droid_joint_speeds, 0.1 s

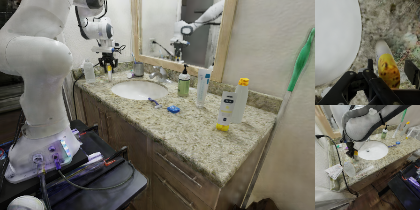R joints 26 38 20 -89 -14 124 16, 508 472 71, -3 -2 -100, -55 84 0, 54. Camera -85 -583 379, 65 62 -44, 70 -72 2

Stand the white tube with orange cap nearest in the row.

[0.00, 0.00, 0.00, -0.01, 0.00, 0.01, 0.00, 0.39]
